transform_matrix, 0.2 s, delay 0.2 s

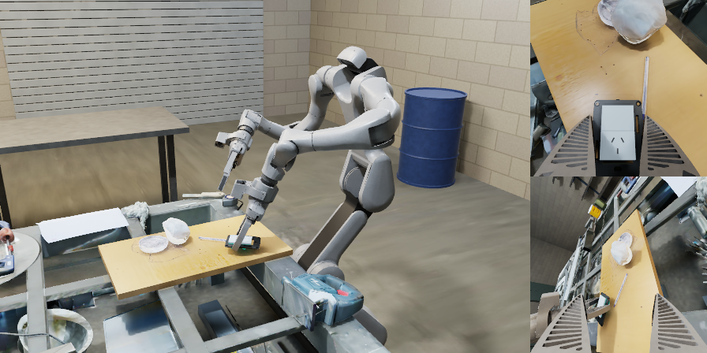R 507 -47 160, 56 66 -51, 3 -63 -78, 113. L 538 223 37, 38 -18 -91, -42 -91 1, 83. Camera 984 1676 823, -33 -88 -34, -94 35 0
right matrix: 0.831 0.029 0.556 0.507 -0.419 -0.625 0.659 -0.047 0.367 -0.780 -0.507 0.160; gripper: 0.113
left matrix: 0.821 -0.423 0.383 0.538 -0.381 -0.906 -0.184 0.223 0.425 0.006 -0.905 0.037; gripper: 0.083

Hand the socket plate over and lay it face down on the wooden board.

right matrix: 0.831 0.029 0.556 0.507 -0.419 -0.626 0.658 -0.047 0.367 -0.780 -0.507 0.160; gripper: 0.112
left matrix: 0.820 -0.421 0.387 0.540 -0.381 -0.907 -0.181 0.224 0.427 0.001 -0.904 0.073; gripper: 0.068
